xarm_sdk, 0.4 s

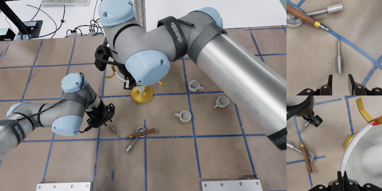R 470 23 285, 0 0 -100, 98 -18 0, 4. L 384 171 76, -16 -12 -98, -58 81 0, 28. Camera 170 -36 814, 42 4 -91, -3 -100 -5
right.set_servo_cartesian([469.6, 23.3, 284.6, 179.9, -0.1, 79.7])
right.set_gripper_position(42)
left.set_servo_cartesian([383.6, 171.2, 76.1, -179.8, -11.6, -144.3])
left.set_gripper_position(268)

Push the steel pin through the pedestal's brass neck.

right.set_gripper_position(0)
left.set_servo_cartesian([375.8, 166.1, 23.5, -179.9, -11.7, -143.3])
left.set_gripper_position(272)
